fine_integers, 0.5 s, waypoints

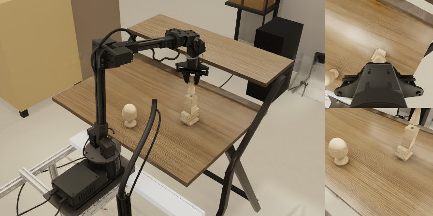R 341 -48 164, 19 8 -98, 41 -91 1, 19. Camera -478 -615 792, 61 52 -60, 64 -77 0
34128,-4791,16372,-30212,-6465,-3123,1906

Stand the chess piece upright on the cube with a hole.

34041,-4732,14617,-30143,-6292,-3247,1158
